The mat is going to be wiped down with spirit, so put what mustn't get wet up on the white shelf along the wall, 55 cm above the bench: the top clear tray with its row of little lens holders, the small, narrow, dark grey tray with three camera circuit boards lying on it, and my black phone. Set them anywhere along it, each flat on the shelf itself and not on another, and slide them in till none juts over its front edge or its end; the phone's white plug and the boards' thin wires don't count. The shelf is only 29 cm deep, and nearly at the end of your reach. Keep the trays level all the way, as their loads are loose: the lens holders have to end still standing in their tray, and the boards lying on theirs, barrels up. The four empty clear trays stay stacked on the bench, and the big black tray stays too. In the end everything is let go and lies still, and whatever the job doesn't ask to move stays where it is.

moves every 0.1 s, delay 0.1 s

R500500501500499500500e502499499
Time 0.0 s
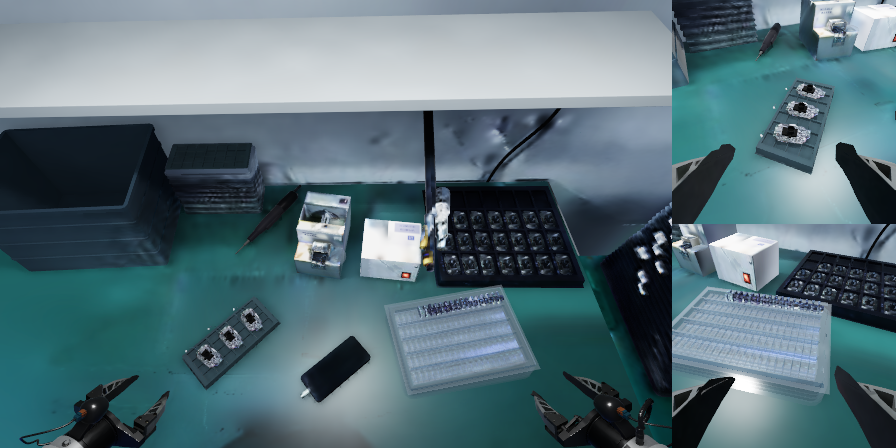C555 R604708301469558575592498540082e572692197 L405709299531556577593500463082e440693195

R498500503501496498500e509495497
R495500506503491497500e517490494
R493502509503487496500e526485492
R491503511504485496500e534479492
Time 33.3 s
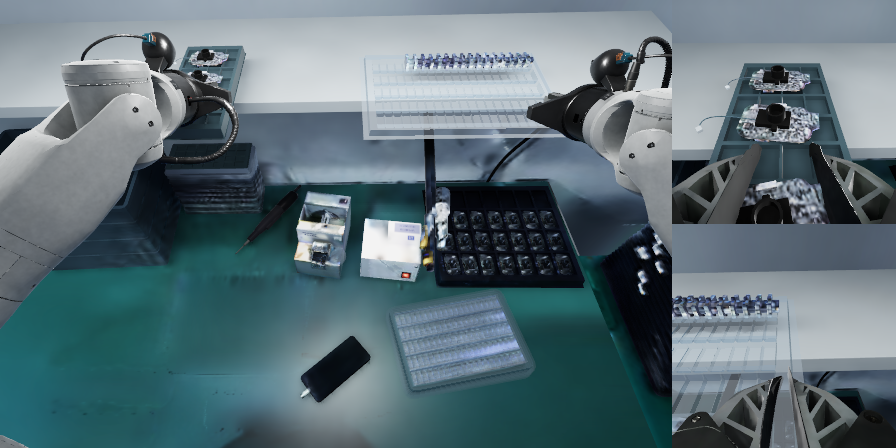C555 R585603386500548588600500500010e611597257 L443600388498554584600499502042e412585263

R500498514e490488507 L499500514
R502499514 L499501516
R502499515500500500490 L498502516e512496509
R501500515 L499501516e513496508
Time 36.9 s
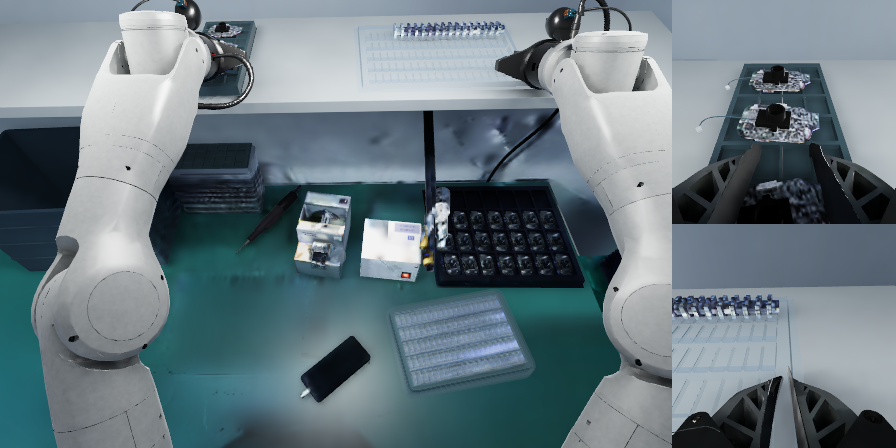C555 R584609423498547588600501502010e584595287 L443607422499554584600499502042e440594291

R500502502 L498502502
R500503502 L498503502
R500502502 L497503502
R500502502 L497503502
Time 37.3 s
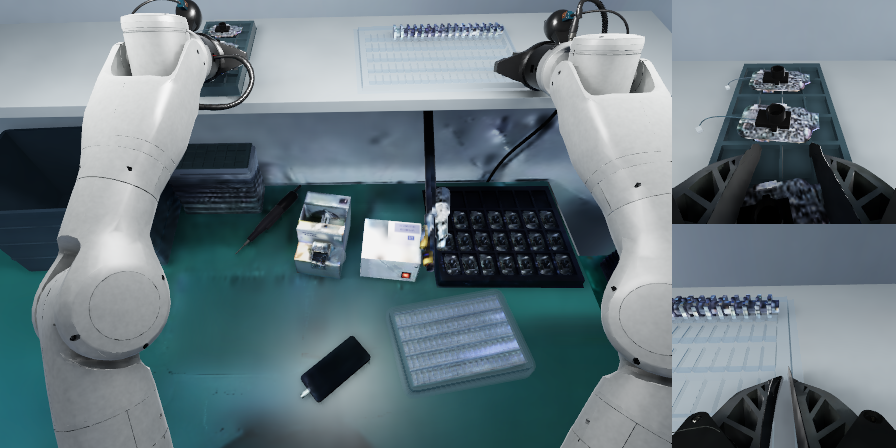C555 R584610423498547588600501502010e583596287 L443607423499553585600499502042e440594291

R500503502 L497503502
R500502502 L497502502
R500502501 L497502501
L497502501
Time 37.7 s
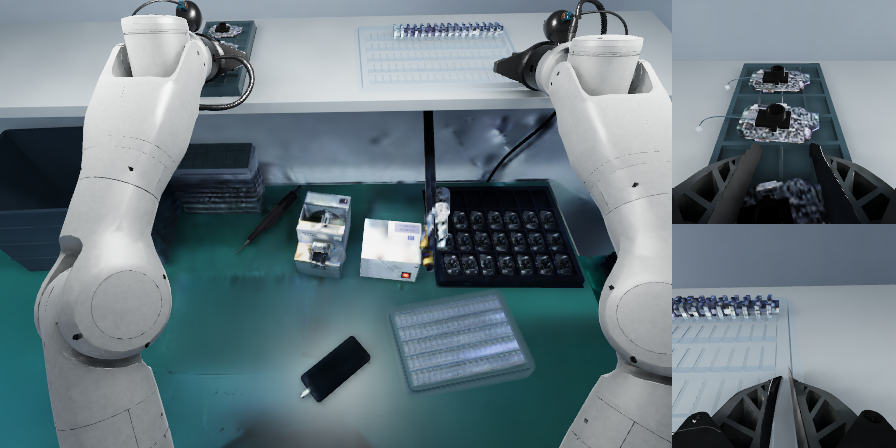C555 R584610424498547588600501502010e583596288 L443608423499553585600499502042e440594291

L498502500
L497502500
L498502500
L498501500
L498501500
L498501500
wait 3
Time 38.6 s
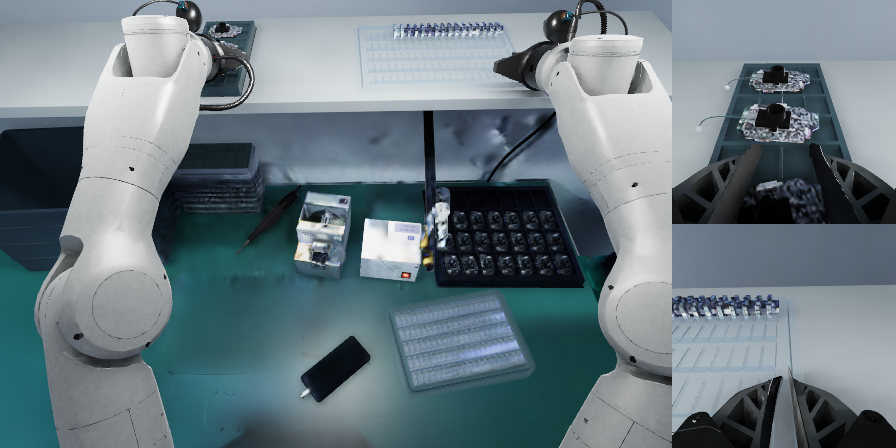C555 R584610424498547588600501502010e583596288 L442608424499553585600499502042e440594291

R500501500500500500514 L499501500500499501514
R500501500500500500512 L499501500500499501510
R500501500499500500510 L501500500500500500508
L504500500
R501493500 L503494500
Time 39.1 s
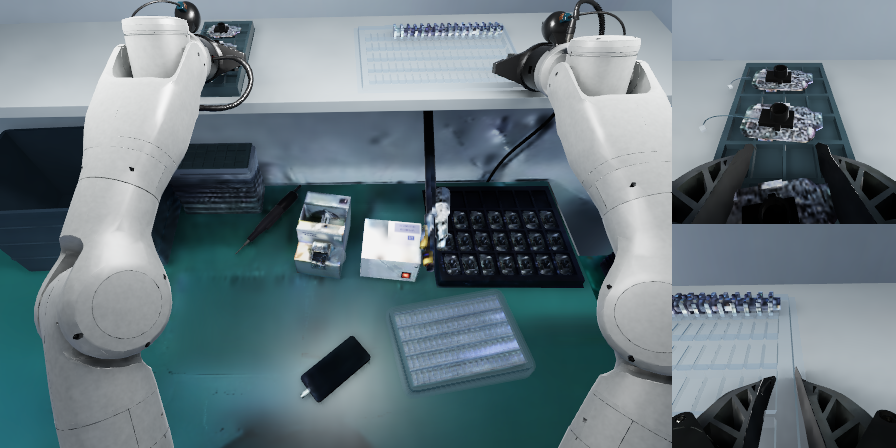C555 R584611424498547588600500502021e583596288 L441608424497553585600500503052e441595291

R501487500 L502488500
R500482500 L502483501
R500483500 L501483501
R500486495501500500540 L501486496501500500530
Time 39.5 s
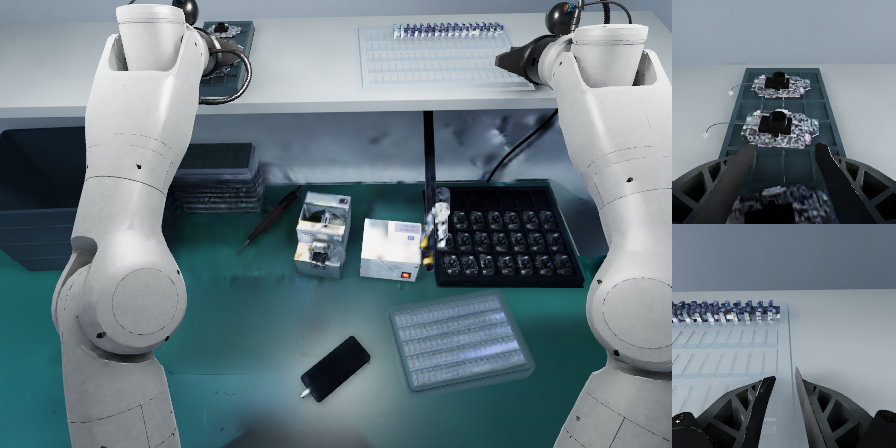C555 R584607424498548588600500502021e581596289 L442605423498554584600500503052e443596292

R500488490501500500540 L501488491501500500530
R500488488501500500540 L501485488502500499518
R497487488501499500527 L500483487
R497488487501499501515 L501484486
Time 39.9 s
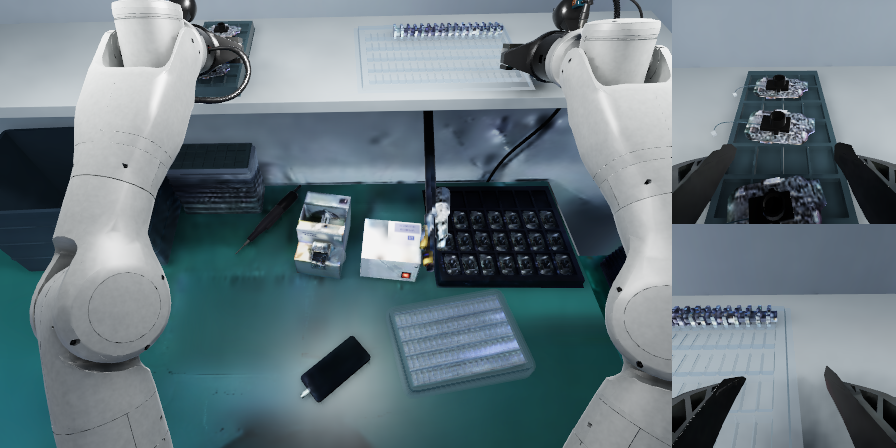C555 R584604420499548588600499501071e583593285 L442602420497554584600501503081e441592289

R498487487501500501505 L501484487
R498488489e502489488 L501485489e496486487
R496488489e501489488 L500486489e497486487
R499489488 L499486487
